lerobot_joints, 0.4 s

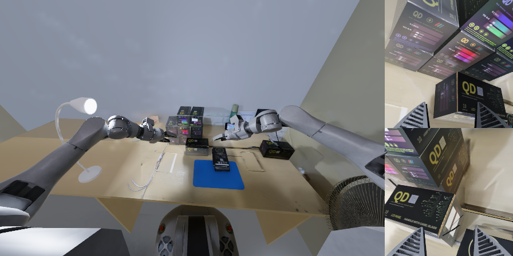R joints -34 -65 -36 -110 110 -51 -29, 462 -156 185, 55 42 -73, 30 -91 -29, 59. L joints 54 53 10 -105 -121 51 37, 462 163 192, 58 -51 -64, -4 -80 60, 58. Base. Camera -114 24 644, 84 0 -54, 0 -100 0
{"right_j1.pos": -34.2, "right_j2.pos": -64.7, "right_j3.pos": -35.5, "right_j4.pos": -110.5, "right_j5.pos": 110.0, "right_j6.pos": -50.9, "right_j7.pos": -28.9, "right_grip.pos": 49, "left_j1.pos": 54.2, "left_j2.pos": 53.0, "left_j3.pos": 10.2, "left_j4.pos": -105.3, "left_j5.pos": -120.5, "left_j6.pos": 50.9, "left_j7.pos": 36.6, "left_grip.pos": 49, "forward.pos": 0.0, "left.pos": 0.0, "turn_left.pos": 0.0}

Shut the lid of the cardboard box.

{"right_j1.pos": -38.5, "right_j2.pos": -68.5, "right_j3.pos": -29.9, "right_j4.pos": -111.7, "right_j5.pos": 110.6, "right_j6.pos": -52.7, "right_j7.pos": -26.5, "right_grip.pos": 50, "left_j1.pos": 54.2, "left_j2.pos": 53.0, "left_j3.pos": 10.2, "left_j4.pos": -105.3, "left_j5.pos": -120.5, "left_j6.pos": 50.9, "left_j7.pos": 36.6, "left_grip.pos": 50, "forward.pos": 0.0, "left.pos": 0.0, "turn_left.pos": 0.0}
